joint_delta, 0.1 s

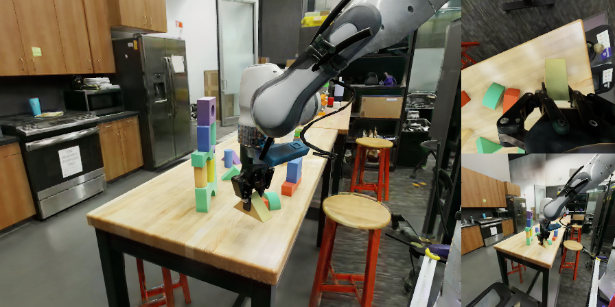R joints -3 -8 9 -145 1 139 13, 453 51 86, 3 1 -100, 14 99 2, 37. Camera 88 580 424, 61 -74 -30, -77 -63 -1

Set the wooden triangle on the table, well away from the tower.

R500530502470479565489463
